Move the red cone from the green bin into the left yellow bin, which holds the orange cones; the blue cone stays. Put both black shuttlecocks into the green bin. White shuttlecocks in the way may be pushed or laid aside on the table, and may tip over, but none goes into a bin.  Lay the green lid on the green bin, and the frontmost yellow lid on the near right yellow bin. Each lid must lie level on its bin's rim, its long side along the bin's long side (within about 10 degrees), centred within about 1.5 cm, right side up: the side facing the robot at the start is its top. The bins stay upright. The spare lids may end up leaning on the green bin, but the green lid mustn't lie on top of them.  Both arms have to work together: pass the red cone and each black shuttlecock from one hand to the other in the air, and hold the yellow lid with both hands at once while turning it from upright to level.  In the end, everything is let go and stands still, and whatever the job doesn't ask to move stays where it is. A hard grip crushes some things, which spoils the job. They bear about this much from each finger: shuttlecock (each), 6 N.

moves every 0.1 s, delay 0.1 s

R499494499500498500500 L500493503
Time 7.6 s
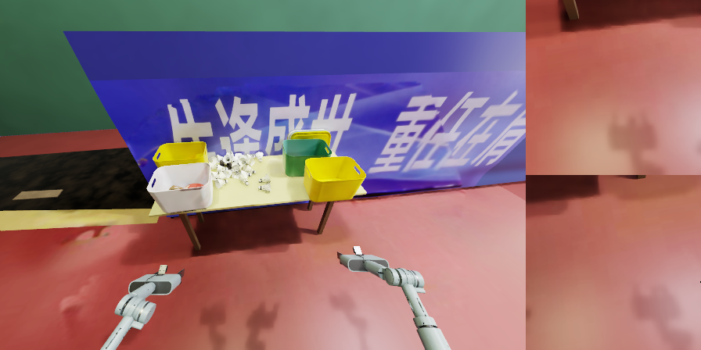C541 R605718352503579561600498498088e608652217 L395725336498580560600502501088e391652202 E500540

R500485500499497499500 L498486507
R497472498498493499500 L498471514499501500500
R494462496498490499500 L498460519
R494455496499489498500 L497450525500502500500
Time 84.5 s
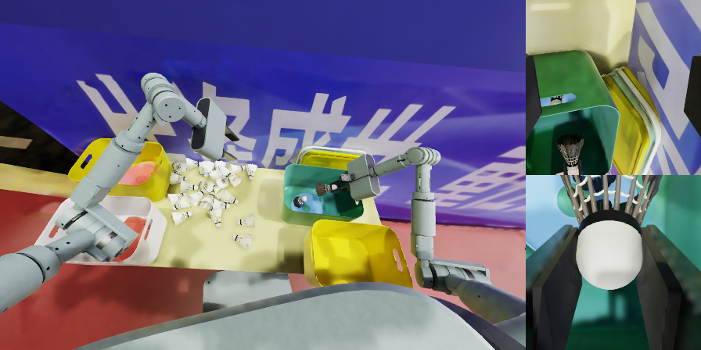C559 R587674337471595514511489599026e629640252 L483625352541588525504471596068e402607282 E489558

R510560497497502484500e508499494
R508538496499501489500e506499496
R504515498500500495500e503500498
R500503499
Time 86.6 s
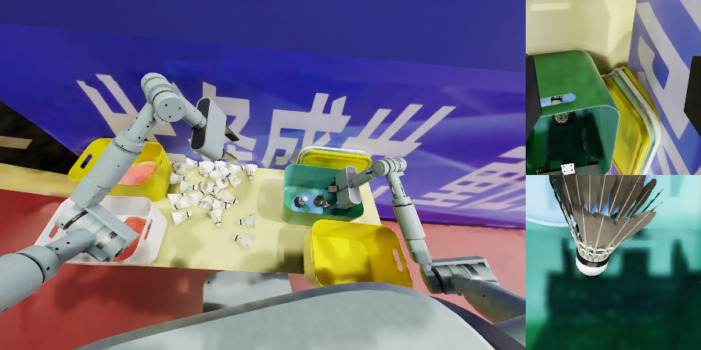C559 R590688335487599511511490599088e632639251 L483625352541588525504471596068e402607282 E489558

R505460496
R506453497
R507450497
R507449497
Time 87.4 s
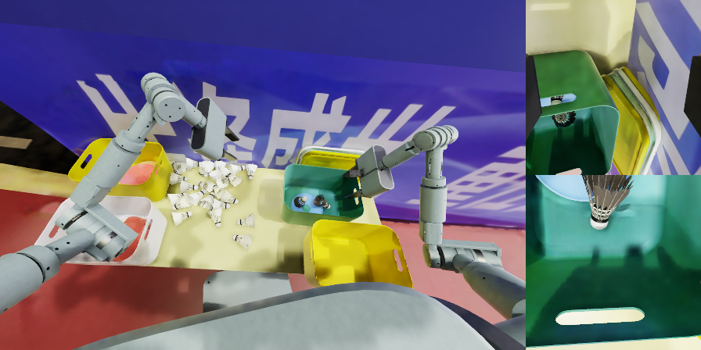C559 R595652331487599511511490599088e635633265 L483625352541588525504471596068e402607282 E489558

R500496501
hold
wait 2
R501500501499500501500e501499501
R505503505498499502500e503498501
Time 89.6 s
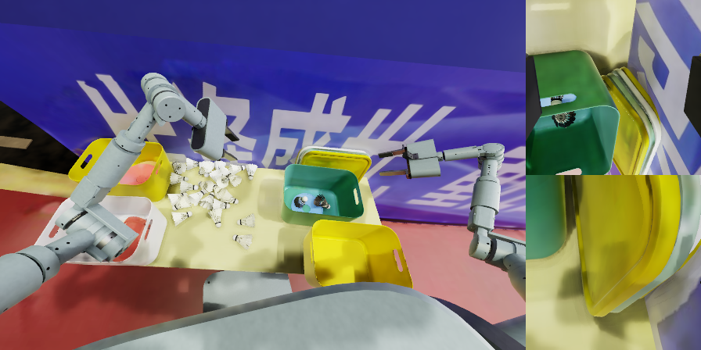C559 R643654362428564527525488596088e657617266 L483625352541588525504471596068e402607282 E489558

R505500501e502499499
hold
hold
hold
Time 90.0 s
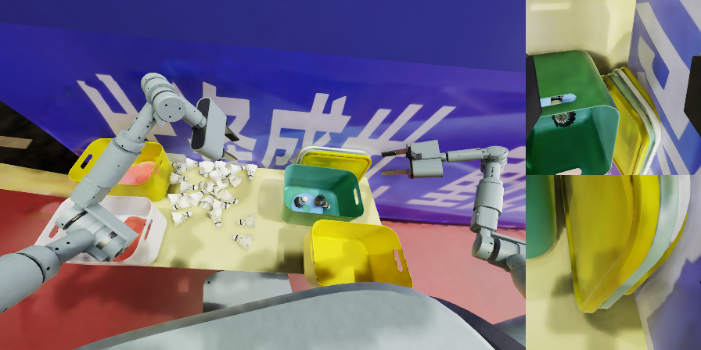C559 R644654363428563529527487595088e656618266 L483625352541588525504471596068e402607282 E489558

hold
R489510502e494506500
R469528505e483517497
R463532504e480519496
R479517501e489510498
R495504499
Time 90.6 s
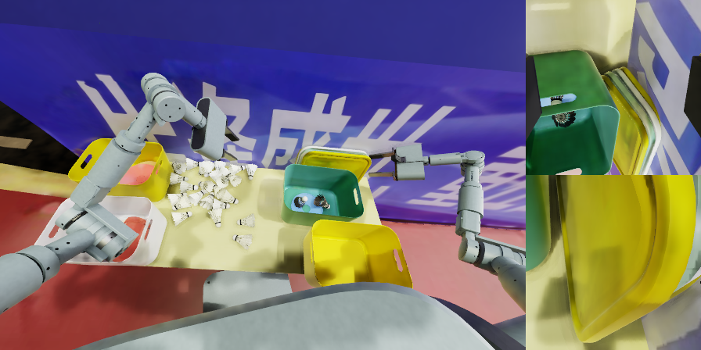C559 R633663365428562529526486595088e652622265 L482625352541588525504471596068e402607282 E489558

hold
hold
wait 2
R501500499 L501500500501504500500
R501499497 L501500500503508499500
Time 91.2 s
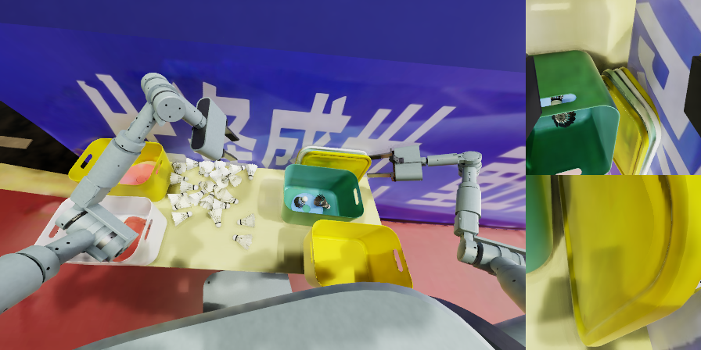C559 R633663365428563529527486595088e652623264 L483625352541588525506470595068e401607282 E489558

R501499497 L500500500504513499500
R501499497 L499500500505517499500
R500499495 L499500501506518498500
R500499493 L499500500507517498500
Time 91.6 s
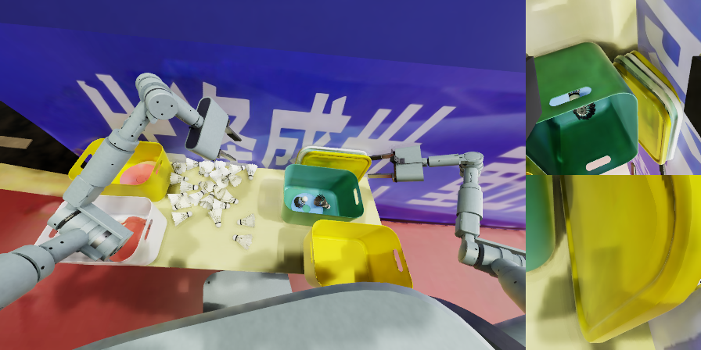C559 R634663363428563529527486595088e652623263 L483624352549585521527462588068e397607281 E489558

R500500492 L499500500507517498500
R499501492 L499501500506516498500
R500501495 L499501500504509498500
R500500496 L499500500504508498500
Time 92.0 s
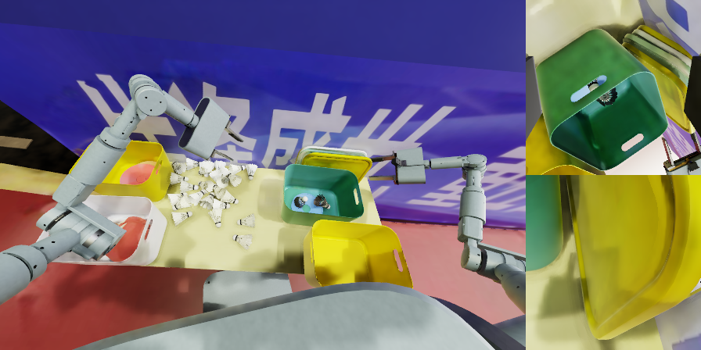C559 R634663360428563529527486595088e653623260 L483624352555581518544454577068e393607281 E489558

R500500495 L499500500506511498500
R500500495 L499500500506510498500e501506496
R499501496499499500500 L500501500507512497500e502507495
R498501498498498500500 L502501500508515496500
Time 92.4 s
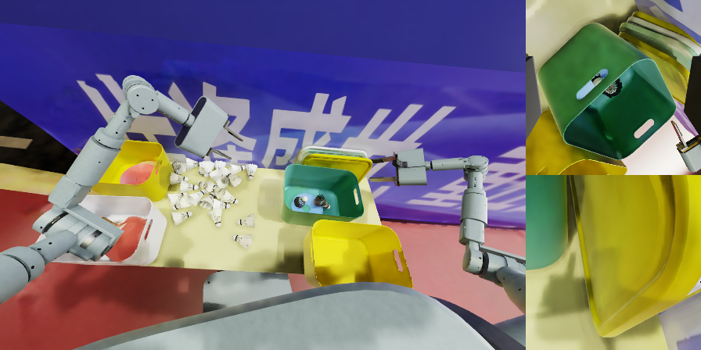C559 R634662358428563529526487596088e653624259 L483623352561578516554444563068e391608280 E489558

R498501499498497500500 L500500500509516497500
R498501500498497500500 L499500500510515497500
R498501500498498500500 L499500500511515496500
R498500500498498500500 L499501500511515495500e500507494
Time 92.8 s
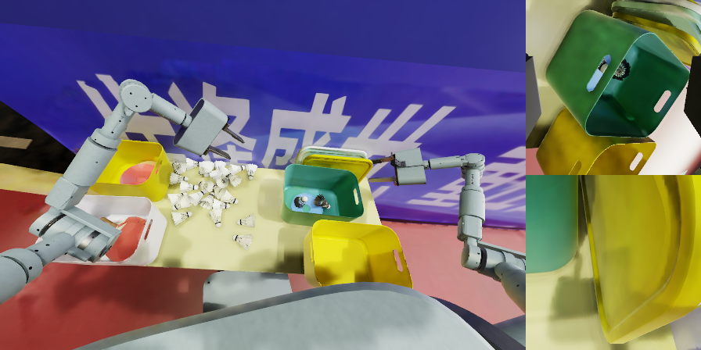C559 R632663358426563524523490597088e653623262 L483623352569572512564433538068e390609278 E489558

R499500500498497501500 L499501500511514496500e502508494
R499501500498497501500 L501500499511513495500
R498501500498498500500 L501500500512513495500
R498501500498498500500 L499501500512513495500
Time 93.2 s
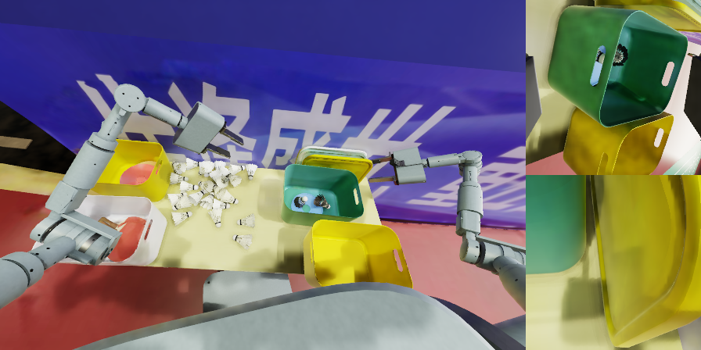C559 R631663358425564519519493598088e653621265 L484623352575565509564424512068e389611276 E489558

R498501500498497500500 L499500500513513495500
R498500500499497500500 L500500500513512495500
R498500500499497500500 L500501500513511495500
R498501499498497500500 L500501500514511495500
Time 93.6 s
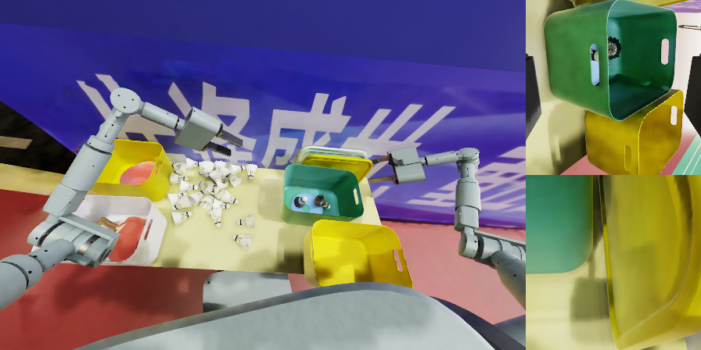C559 R630664358424564514515496599088e652620269 L484623352582557506558420484068e387613274 E489558

R498501500498498500500 L499501500514511495500
R498500500498498500500 L499500500514510494500
R498500500498497500500 L500500500515509494500e504508493
R498501500498497500500 L500501499515509495500
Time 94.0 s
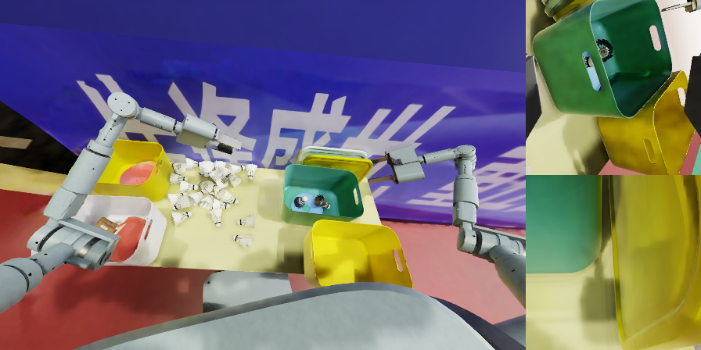C559 R630664357424564509511499599088e652619272 L483623352587549505546422457068e387615272 E489558

L500500499508505497500
hold
hold
hold
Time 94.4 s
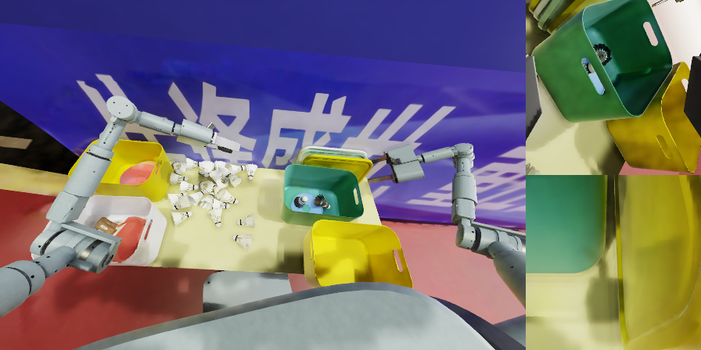C559 R629665357424564508510500599088e652618274 L483623352588547504542425450068e387617271 E489558

R501500502500500500460
R501500503500500501460
R500499505500500501460
R500499507500500500460
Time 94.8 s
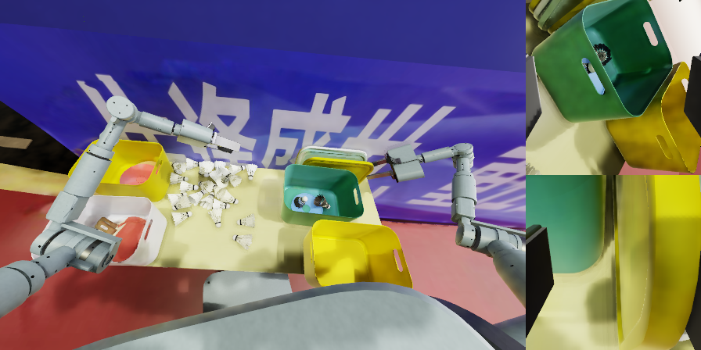C559 R630665358423564508510500599042e652617275 L483623352588547504542425450068e387617271 E489558

R500500507500500500460
R500500507500500500477
R500500504500500500489
R501499502501500500489
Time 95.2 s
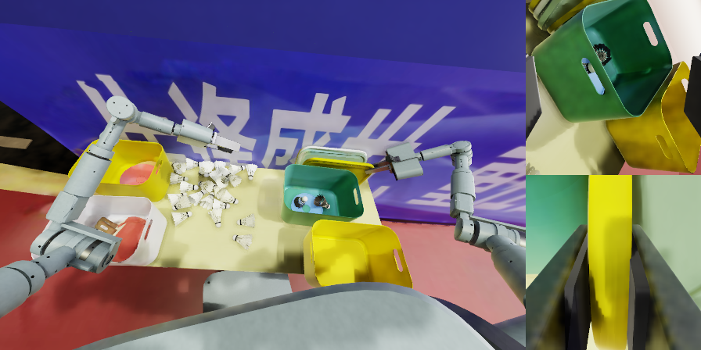C559 R630665361423564507510501600012e651616277 L483623352588547504542425450068e387617271 E489558

R500500501501500500490
hold
R500495500
R500490500
R500473500
